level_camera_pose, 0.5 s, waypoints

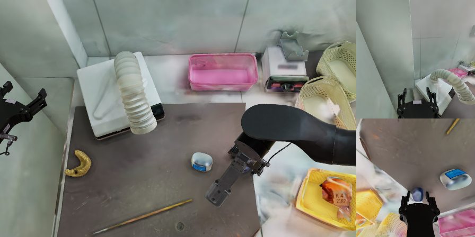R 174 773 244, 9 99 10, -76 0 65, 56. L -324 558 332, 22 27 94, 97 2 -23, 71. Camera 790, 0 90 43, 100 0 0
R543693311509599510424500565056 L419640333522527594597502477071

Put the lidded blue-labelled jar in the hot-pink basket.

R546692315472591470428500569063
